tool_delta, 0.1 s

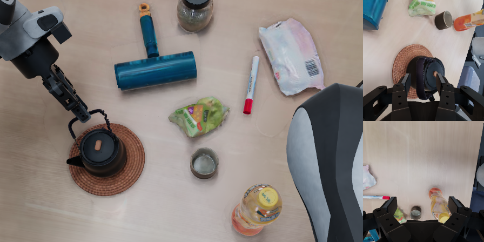R 232 586 182, 2 100 0, -16 0 -99, 85. L -197 778 333, 51 71 -49, 32 -68 -66, 42. Camera 889, 0 93 37, 100 0 0

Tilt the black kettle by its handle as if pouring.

L504494512501500500493
